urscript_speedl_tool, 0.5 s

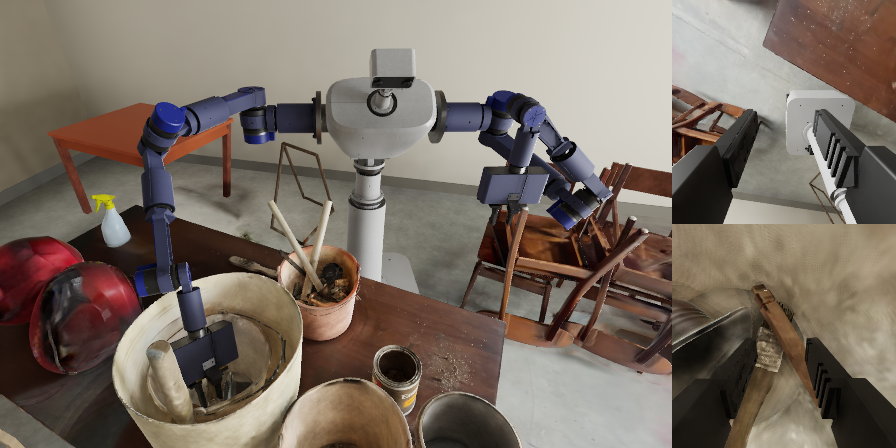R -276 771 449, 14 89 -43, -66 -24 -71, 31. L 443 545 815, 0 100 0, -100 0 -2, 35. Base. Camera 862, 0 56 83, 100 0 0

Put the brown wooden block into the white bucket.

speedl(in_tool([0.016, 0.002, -0.050, 0.00, 0.01, 0.00]), a=5) # right
rq_move(156) # right
speedl(in_tool([0.000, 0.000, 0.000, 0.00, 0.00, 0.00]), a=5) # left
rq_move(148) # left
set_base([0.000, 0.000, 0.000])
